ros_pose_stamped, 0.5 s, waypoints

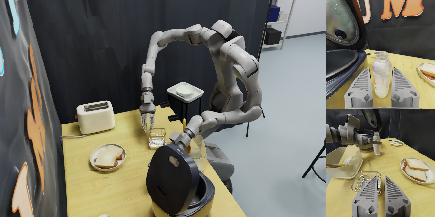R 467 52 113, 23 74 -63, 96 -29 0, 26. L 529 379 127, 85 40 -34, 42 -91 -1, 83. Camera 813 1248 1123, -29 -77 -56, -94 35 0
right_pose: {position: {x: 0.4674, y: 0.0523, z: 0.1132}, orientation: {x: -0.727, y: -0.536, z: -0.345, w: 0.257}}
right_gripper: {position: 0.0257}
left_pose: {position: {x: 0.5290, y: 0.3791, z: 0.1275}, orientation: {x: -0.800, y: -0.176, z: -0.560, w: 0.126}}
left_gripper: {position: 0.0833}

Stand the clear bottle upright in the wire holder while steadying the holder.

right_pose: {position: {x: 0.4659, y: 0.0526, z: 0.1121}, orientation: {x: -0.728, y: -0.533, z: -0.347, w: 0.257}}
right_gripper: {position: 0.0081}
left_pose: {position: {x: 0.5315, y: 0.3770, z: 0.1280}, orientation: {x: -0.801, y: -0.173, z: -0.560, w: 0.123}}
left_gripper: {position: 0.0678}
